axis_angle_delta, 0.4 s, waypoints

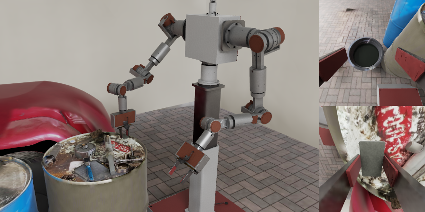R 502 -202 51, -1 -1 -100, 100 2 -1, 37. L 542 405 90, 72 -2 -69, 0 -100 2, 84. Base. Camera 1292 1379 887, -52 -78 -34, -83 56 0

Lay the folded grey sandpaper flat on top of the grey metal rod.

right position: 0.7 -0.1 1.2; rotation: -0.10 0.09 -0.99 0.2; gripper: 2.9
left position: 0.0 0.0 0.0; rotation: 0.51 -0.80 0.31 0.1
base: 0.0 0.0 0.0
